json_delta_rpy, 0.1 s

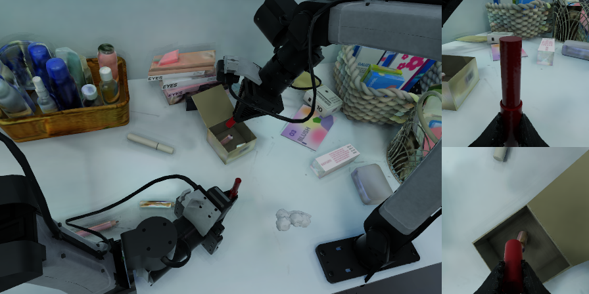R 293 -203 106, 0 46 -89, 96 -24 -13, 14. L 140 -151 55, 50 -86 -7, -86 -50 -1, 13. Camera -86 -8 574, 53 -24 -81, -23 -96 13

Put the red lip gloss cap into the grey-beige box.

{"right": {"rotation": {"roll": 0.1, "pitch": 0.0, "yaw": 0.0}, "grip": 0.00}, "left": {"grip": 0.00}}
